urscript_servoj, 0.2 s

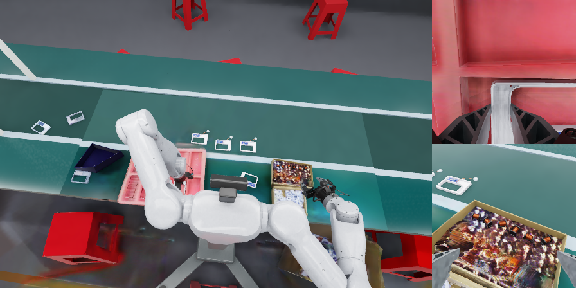R joints 6 49 -32 -119 50 8 33, 254 -410 179, 75 28 -59, 36 -93 1, 82. L joints -27 -63 87 -126 -71 17 6, 229 238 29, 3 0 -100, -100 -4 -3, 16. Camera -152 30 1266, 46 3 -89, 10 -99 2
servoj([0.0992, 0.8554, -0.5587, -2.0770, 0.8784, 0.1313, 0.5844]) # right
rq_move(2) # right
servoj([-0.4757, -1.0974, 1.5129, -2.1982, -1.2356, 0.3010, 0.1106]) # left
rq_move(206) # left

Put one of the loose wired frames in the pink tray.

rq_move(170) # left
